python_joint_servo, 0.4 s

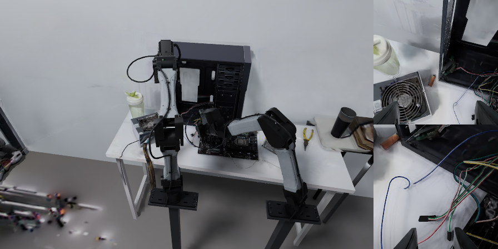R joints 52 119 76 7 10 11, 374 173 101, 64 52 -57, 60 -80 -6, 28. L joints 11 85 111 -68 -3 -3, 364 330 396, 73 20 -66, 26 -97 0, 57. Camera -577 120 979, 74 9 -67, 12 -99 0
right.servo_j([0.899, 2.075, 1.328, 0.129, 0.178, 0.194])
right.gripper.move(0.028)
left.servo_j([0.192, 1.488, 1.946, -1.178, -0.057, -0.046])
left.gripper.move(0.057)

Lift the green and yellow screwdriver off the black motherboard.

right.servo_j([0.752, 1.817, 1.148, -0.067, 0.370, 0.431])
right.gripper.move(0.032)
